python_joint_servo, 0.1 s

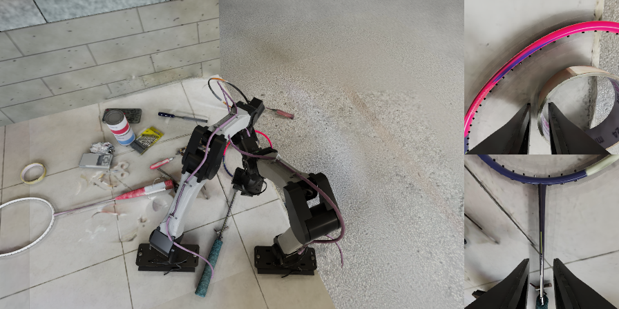R joints 24 86 48 -45 -17 41, 217 -38 62, -2 32 -95, -28 -91 -30, 23. L joints -30 143 119 -62 -6 -47, 439 -46 18, 12 4 -99, 29 -96 0, 17. Camera -176 -6 970, 51 0 -86, 2 -100 2
right.servo_j([0.423, 1.508, 0.841, -0.787, -0.303, 0.716])
right.gripper.move(0.023)
left.servo_j([-0.526, 2.488, 2.086, -1.085, -0.099, -0.818])
left.gripper.move(0.017)

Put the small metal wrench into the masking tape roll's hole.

right.gripper.move(0.022)
left.servo_j([-0.525, 2.482, 2.109, -1.115, -0.097, -0.817])
